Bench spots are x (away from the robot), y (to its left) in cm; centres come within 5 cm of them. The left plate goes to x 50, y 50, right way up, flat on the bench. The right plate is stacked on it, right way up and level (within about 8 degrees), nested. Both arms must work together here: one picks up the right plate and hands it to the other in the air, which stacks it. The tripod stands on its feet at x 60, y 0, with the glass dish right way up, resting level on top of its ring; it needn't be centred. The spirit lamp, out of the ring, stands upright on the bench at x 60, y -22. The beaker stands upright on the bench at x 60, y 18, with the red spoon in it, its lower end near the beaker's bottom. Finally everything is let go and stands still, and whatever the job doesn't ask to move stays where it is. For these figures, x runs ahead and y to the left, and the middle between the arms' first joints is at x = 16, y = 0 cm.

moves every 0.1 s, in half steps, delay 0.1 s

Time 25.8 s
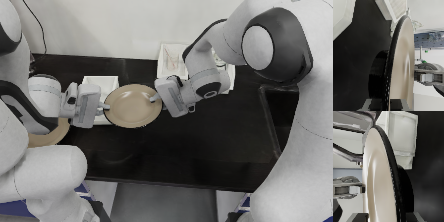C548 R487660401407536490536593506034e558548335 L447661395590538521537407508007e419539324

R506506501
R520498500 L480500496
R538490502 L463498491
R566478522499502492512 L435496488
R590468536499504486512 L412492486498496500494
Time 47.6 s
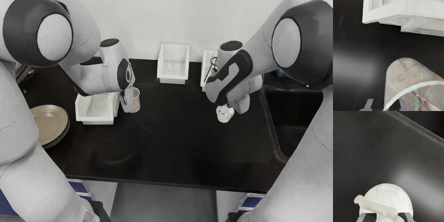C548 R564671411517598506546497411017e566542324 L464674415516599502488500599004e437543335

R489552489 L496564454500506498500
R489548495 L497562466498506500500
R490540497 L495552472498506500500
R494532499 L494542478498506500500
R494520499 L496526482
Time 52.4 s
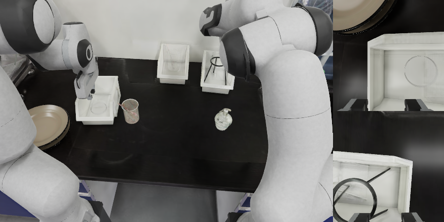C548 R566657472500600503494503400031e556566357 L422668420503598479499521598034e427543337

R492522519494506499500 L488526523
R493508509494506501500 L490514521
R494500505494506501500 L492510521
R496498502494506503500 L494508519
R496500502494506501500 L494508517
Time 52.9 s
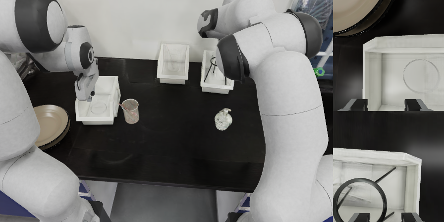C548 R566660475500600502492502400031e556571361 L421671421501597477499523597034e429545341

R498502502496504500500 L493510515
R498506502 L495508511
R498506502 L495506507
R498504500 L496502502
hold
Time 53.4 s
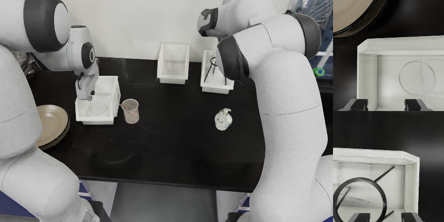C548 R565661476500600500490500400031e556572361 L421673423500597477499523597034e430546344

L500496498
L502496496
L502496496
L502496496
L502496496
L504496496
L504496496
L504496496
R502504498 L504510496
R502512498 L504524498
R502522500 L502546498
R502530500500498500500 L502568500
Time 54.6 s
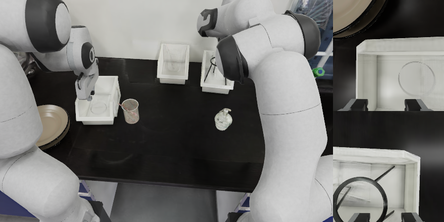C548 R565661476500600500490500400031e556573362 L420673423501597477499523597034e431546345

R500540500 L500586502502502502500
R500544502 L500598504
R501546506502496500500 L499600506
R501544508 L497598506
R501540510504496502500 L495588509
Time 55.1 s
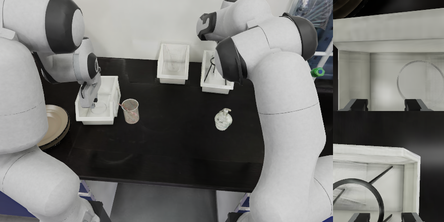C548 R565666475500600498490498401031e556574363 L421685422501597477500523597034e434551352

R501536510504496502500 L495578511
R501532512506496501500 L497566514
R501528512506496501500 L498558516
R499524512506496501500 L500548516
R499522512506496501500 L499542514
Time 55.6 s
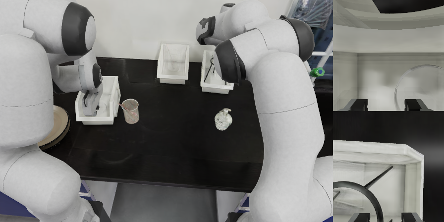C548 R565671475501600497490497401031e556576364 L421696422501597477500523597034e437556359

R499518512506496501500 L499532512
R499516512506496501500 L499526512
R501512510506496501491 L499520510504500500491
R501512510506496501491 L499518510504500500491
R501510508504496502485 L499516510502500500483
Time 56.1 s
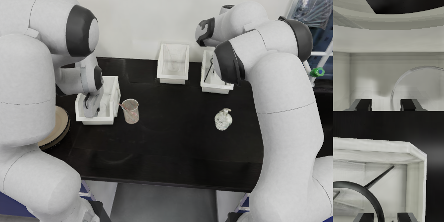C548 R565672475501600498491498400020e555577365 L421698422501597477500523597023e437558361

R500508504502498502488 L499516508502502502486
R500504502502498502490 L499516506502502502488
R500502500500500500493 L499512506
R500502500500500500495 L498512502
R500502500500500500495 L498512500
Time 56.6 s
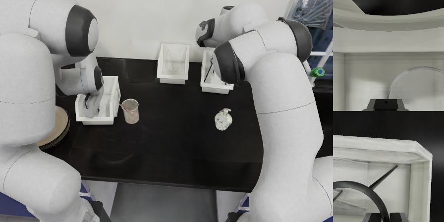C548 R565673476500600500492500400008e555577365 L421699424501598479500521598000e437558362

R500494500 L498504498
R500484500 L498494498
R500464498 L498474496
R500446498 L498456496
R500418498 L499426492
R502394496 L499398488
R503374490 L502370482
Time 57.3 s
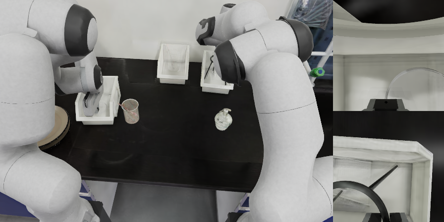C548 R565669478499600502492502400008e556576364 L420696425500598480501520598000e436557360

R505362485 L506356473
R504362482494500497492 L507354465
R504368482493502495492 L508360457
R504386480493502495492 L508380455
R504402482493504495492 L506396455
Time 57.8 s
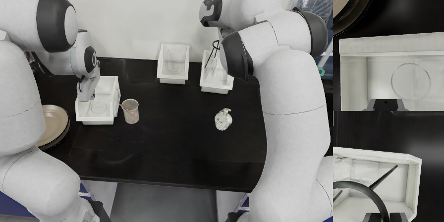C548 R565649479497600503494503400008e558570360 L420676426499598480502520598000e431548348

R504432482493504493492 L506430459
R506454481493506493492 L504456461
R506472481493506493492 L505476463496496500500
R508478481493506493492 L503486466494496503500
R508478481493506493492 L503488470494496503500
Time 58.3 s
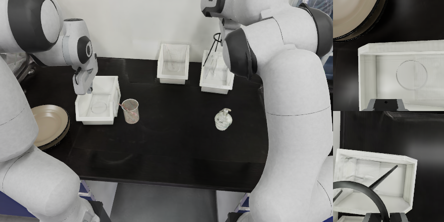C548 R564641478497600503495503400008e559567358 L420666424501598480502520598000e427544339

R508478483493506493492 L503486472
R505478485493504495492 L504486478
R501482490 L502486484
R499488494 L501490490
R500496498 L499494494
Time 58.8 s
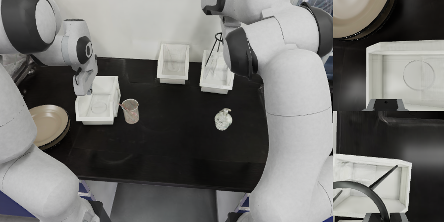C548 R565639476500600500492500400008e559567358 L421665421500598478500522598000e427543337

L498500498
R500504500
R500504500 L500504504
R500504500 L500504504
R500504500 L501504506
R500504500 L501504506
R500504500 L501504506
R500504500 L499504506
R500504500 L499504506
R500504502 L499518510502500500527
R500504502 L500534516502502500527
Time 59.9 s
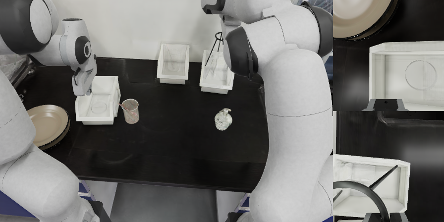C548 R565638476500600499492499400008e559566358 L421664420500598478500522598005e426542336

L500556522504500500517
L501574528
L500588526
L498596526
L496598522
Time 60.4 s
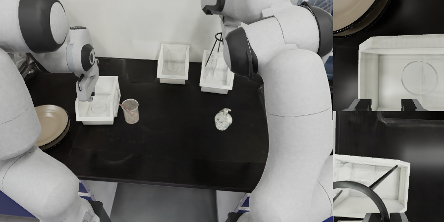C548 R565639476500600499492499400008e559566358 L421674422499598479499521598027e430546343

L494598519
L494592517
L493586515
L495574515
L496562516
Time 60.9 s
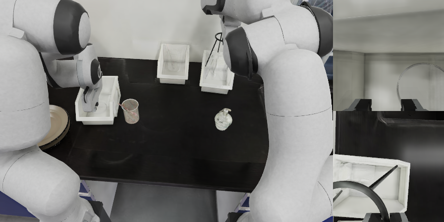C548 R565639476500600499492499400008e559566358 L421691422499598478499522598027e436553355

L496550516504502496500
L496542516504502496500
L495534515506502495500
L495528513504500496500
L497520512504500496500
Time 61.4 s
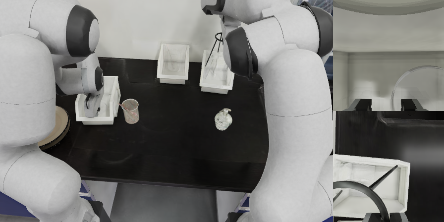C548 R565639476500600499492499400008e559566358 L421699423498598478500522598027e438558361

L497512512
L497506512504500496491
L497506510504500496491
L497506508504500496488
L497506508504500496490
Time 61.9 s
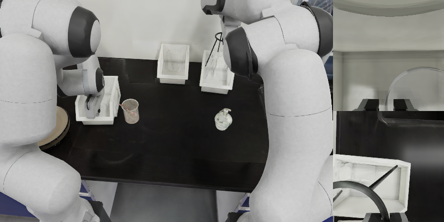C548 R565639476500600499492499400008e559566358 L421700423499598479500521598011e438559362

L496504504502500498492
L498504502
hold
L502504498
L502504498
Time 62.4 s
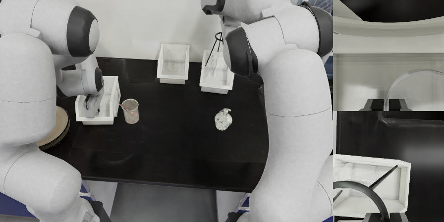C548 R565639476500600499492499400008e558566357 L421700424500598480500520598004e437559363

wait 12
R482500478500498500492 L500496498
R466500455500494500492 L500490498
R438500419500490500492 L500476498
R419498385500486500492 L502464498
R406492354500484500492 L502444496
R404488334500484500492 L501422494
R405490324500484500492 L499396490
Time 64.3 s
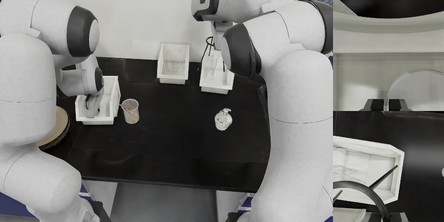C548 R553640467500600500500500400008e555560350 L421700425500598480500520598004e437559362

R407496320500484500492 L499376486
R411512322500486500492 L500364478
R413524325500486500492 L501360472
R418540331500486500492 L503362466
R420552337500484500492 L502366462
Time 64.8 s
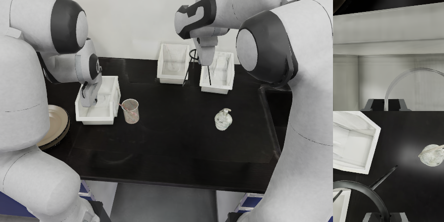C548 R533642442500600499511499401008e556548333 L421684426499598480502520598003e434551353

R423558341502484500492 L500382462
R425560344502484500492 L500398462
R428560352502486500492 L499426464
R432560358502486500492 L499452466
R449562382502490500492 L497468468
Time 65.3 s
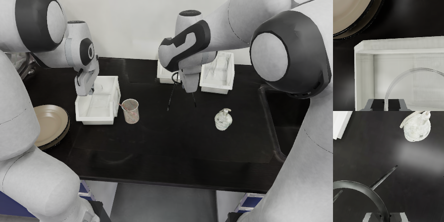C548 R516654418499600499522499403008e557544324 L421668425500598481502519598003e429545341

R463564403504492498492 L497478470
R484566433 L495478472
R498568456 L496478474
R504564474 L498476480
R504560484 L499480486
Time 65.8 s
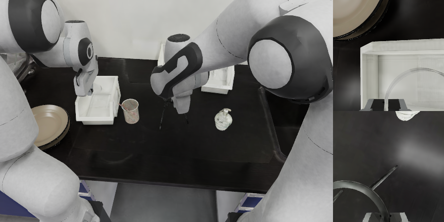C548 R509666406500600500528500404008e554544323 L421667423500598480501520598003e428544339

R503548486 L501486492
R501536486 L500494496
R501522486
R501512486 L500504502
R501504486498502502522 L500506504
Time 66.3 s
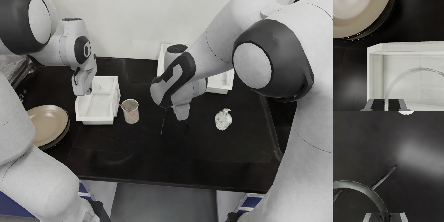C548 R510674406501600500527500404008e550546326 L421664421501598480500520598003e426542335

R501502486498502502522 L501504506
R501502486498500502521 L499504506
R501502488 L499504506
R503502488 L499504506
R503502490 L499504506
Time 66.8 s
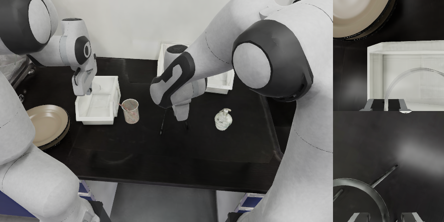C548 R509674405500600500526500404031e550546327 L421664421501598480500520598003e426542336

R505500491 L499504506
R503498494 L499502506
R502496496 L499502506
R502494498 L501500506
R500494498 L500500504
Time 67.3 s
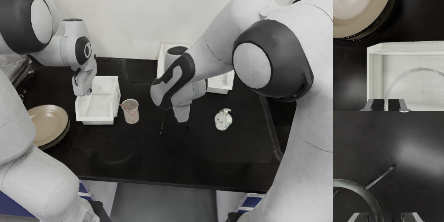C548 R510675404500600499527499404031e550546327 L421665421500598480500520598003e426542336

R500494498
hold
hold
hold
hold
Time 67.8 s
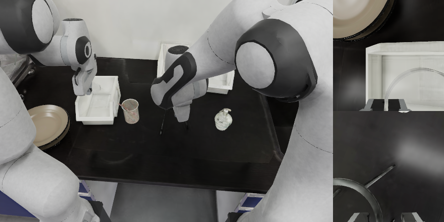C548 R510674404500600500527500404031e551546326 L421665421500598480500520598003e426542336

hold
R500482500 L524490496502500500497
R500462500 L547482492504500500497
R512436497 L583466484506500499497
R524416494 L610452478508500499497
R557410485500500496540 L630442468510500499497
R584412478500502496540 L637436457510500499497
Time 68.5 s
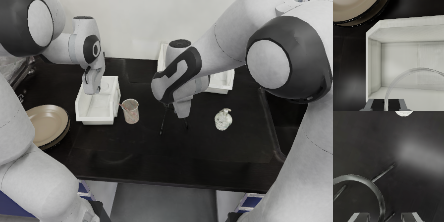C548 R510667404498600500528501404037e556543322 L433662422499598482500518598003e427542334

R617424467500504496534 L636436451510500497497
R637434459498504496513 L632436447510500497497
R648442452 L628448448508500499497
R652446449 L626458450508498499497
R652446448 L628480452508498499497
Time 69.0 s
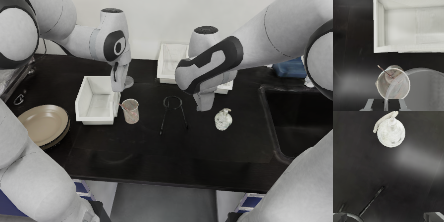C548 R530655401499600500526500403076e571538310 L460652417500599489501511599003e427540326

R650446450 L630496456508498501497
R648444450 L633510461510500499497
R646444450 L636518467510500499497
R642446452 L634528473508498499497
R638448455 L633532479508498501497
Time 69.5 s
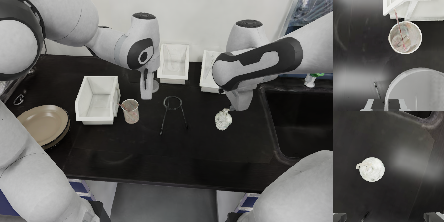C548 R557646394499600499526500403076e587538293 L486651409500600495501505600003e432540325

R621454458 L615538487506498499497
R603460464 L596542493506498499497
R568472474 L562542500
R539484484 L535542507
R519492490 L515528509
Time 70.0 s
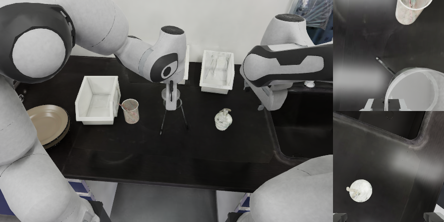C548 R576639388498600501526501403076e593541279 L506658404500600498501502600003e441542329

R512496495497498494500 L505514510
R512498497497500494500 L503502508
R512496499497500494500 L503496508
R510496499 L501494506
R508494501 L500496504
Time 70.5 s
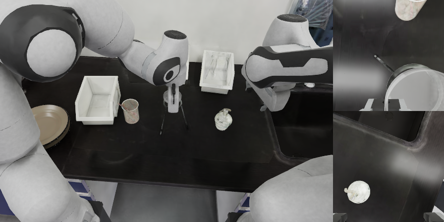C548 R577639387499600500527500404076e594542277 L507661405500600499501501600003e444544332

R504494504
R500494504
R498496504
R496498502
hold
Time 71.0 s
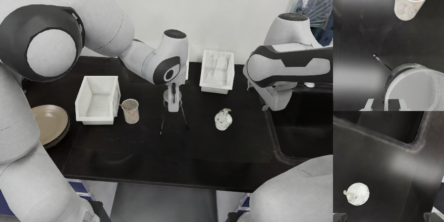C548 R578639387500600500527500404076e595542277 L507661406500600499500501600003e444544332

hold
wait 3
L500510500
L502518502
L502530504
L504540504
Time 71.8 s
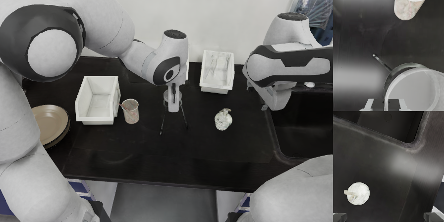C548 R578638387500600500526500404076e595542277 L507662406500600499500501600003e444544332

L504544504
L504542504
L502536502
L502528502
L502518502
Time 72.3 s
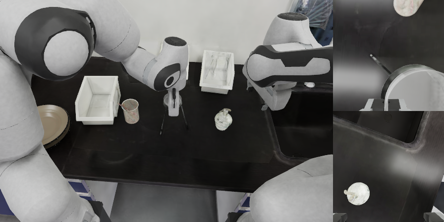C548 R578638387500600500526500404076e595542277 L507668406500600500500500600003e447546335

L504510502
L504506500500500500519
L504504500500500500519
L504504500498500500517
L502504502
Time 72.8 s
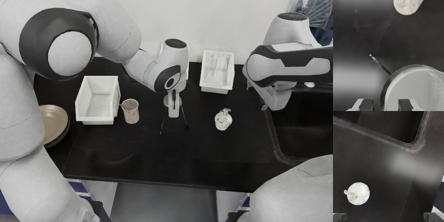C548 R578638387500600500526500404076e595542277 L507669406500600500500500600022e448546335

L502504502
L502504502
hold
hold
hold
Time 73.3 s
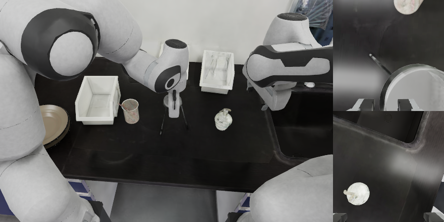C548 R578639387500600500526500404076e595542277 L508670406500600499500501600021e448546336

hold
hold
hold
hold
hold
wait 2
